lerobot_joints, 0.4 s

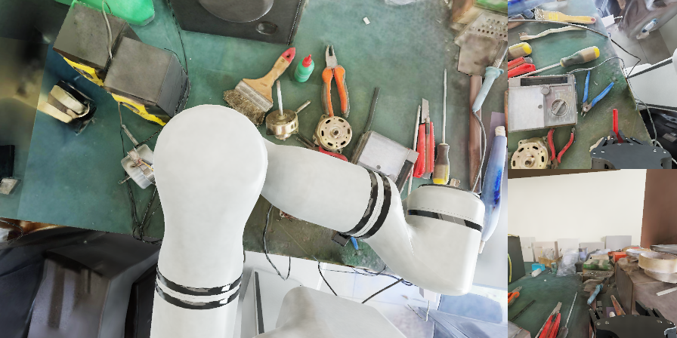R joints -10 122 -55 -104 -103 -61 118, 421 -330 148, 93 24 -27, 25 -97 0, 64. L joints -90 -76 141 101 75 78 -168, 215 40 122, -10 -8 -99, -97 21 8, 7. Camera 235 240 692, 5 0 -100, 31 -95 2
{"right_j1.pos": -9.8, "right_j2.pos": 121.6, "right_j3.pos": -54.6, "right_j4.pos": -104.1, "right_j5.pos": -102.9, "right_j6.pos": -60.6, "right_j7.pos": 117.6, "right_grip.pos": 100, "left_j1.pos": -90.3, "left_j2.pos": -75.8, "left_j3.pos": 141.4, "left_j4.pos": 101.2, "left_j5.pos": 75.2, "left_j6.pos": 78.1, "left_j7.pos": -168.0, "left_grip.pos": 12}

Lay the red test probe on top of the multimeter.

{"right_j1.pos": -9.8, "right_j2.pos": 121.6, "right_j3.pos": -54.6, "right_j4.pos": -104.1, "right_j5.pos": -102.9, "right_j6.pos": -60.6, "right_j7.pos": 117.6, "right_grip.pos": 100, "left_j1.pos": -93.4, "left_j2.pos": -83.1, "left_j3.pos": 144.5, "left_j4.pos": 84.2, "left_j5.pos": 76.0, "left_j6.pos": 75.8, "left_j7.pos": -162.0, "left_grip.pos": 0}
